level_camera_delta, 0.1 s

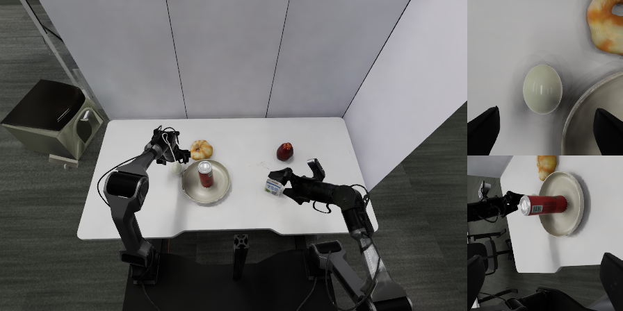R 160 769 385, -68 57 47, 56 81 -18, 92. L -228 962 580, -2 98 19, 100 1 7, 75. Camera 1060, 1 84 54, 100 -2 0

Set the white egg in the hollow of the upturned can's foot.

R500500500500500500500 L498511502499499500495
